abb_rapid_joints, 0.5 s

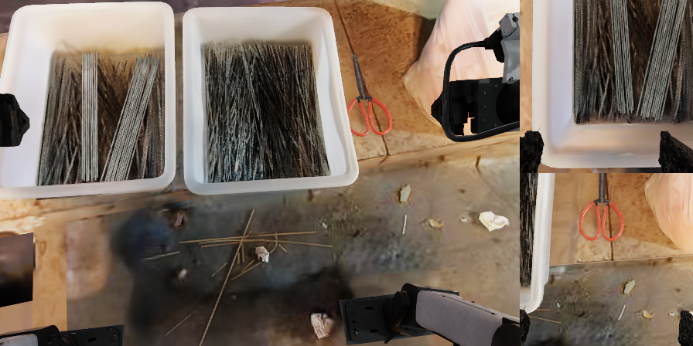R joints -13 78 99 -84 -6 -12, 282 -354 303, 46 0 -89, 1 -100 0, 94. L joints 3 84 91 -71 3 3, 333 318 250, 44 -3 -90, -4 -100 2, 73. Camera 53 -3 743, 33 -9 -94, -10 -99 6
T_ROB_R: MoveAbsJ [-13.4,78.4,99.3,-83.8,-6.2,-12.3], vmax, fine, tool0;
T_ROB_R: g_MoveTo 94.0;
T_ROB_L: MoveAbsJ [2.6,83.7,90.9,-71.1,3.1,3.3], vmax, fine, tool0;
T_ROB_L: g_MoveTo 73.3;

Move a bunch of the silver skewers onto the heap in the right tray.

T_ROB_L: MoveAbsJ [-5.2,104.6,86.9,-43.1,-3.9,-7.1], vmax, fine, tool0;
T_ROB_L: g_MoveTo 47.6;
